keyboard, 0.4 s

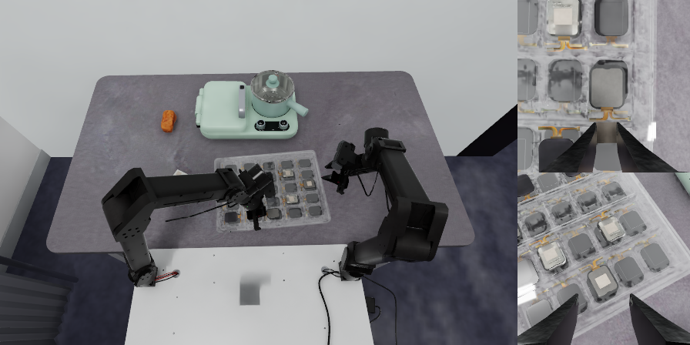R 230 791 433, -57 79 22, 37 0 93, 41. L 24 863 334, 39 92 6, 13 0 -99, 16. Camera 916, 1 88 48, 100 -2 0

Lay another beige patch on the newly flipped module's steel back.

R> x1 L> f1 s1 x6
